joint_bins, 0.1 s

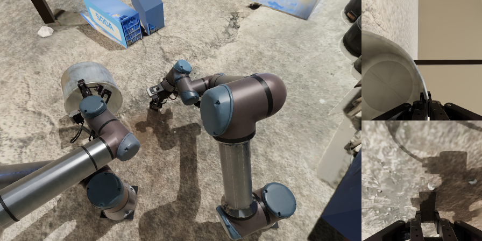R joints 114 -57 100 -142 -58 -68, 484 213 52, -9 54 -84, -99 -10 4, 26. L joints 48 -126 141 -10 14 -94, 400 464 305, 83 55 -2, 2 1 100, 4. Camera -154 32 944, 52 2 -85, 5 -100 1

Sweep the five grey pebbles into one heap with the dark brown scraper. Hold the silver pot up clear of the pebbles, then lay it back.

129 127 127 130 128 129 1 128 128 128 128 128 128 1
